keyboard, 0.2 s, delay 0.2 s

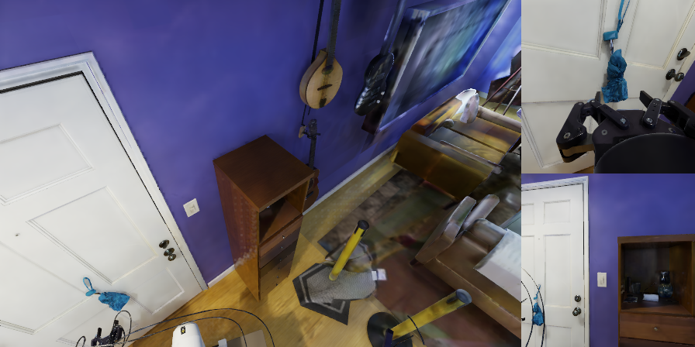R -818 1467 277, -34 8 94, 92 -19 35, 86. Camera 856, 0 72 69, 100 0 0

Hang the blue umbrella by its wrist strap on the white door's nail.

> x1
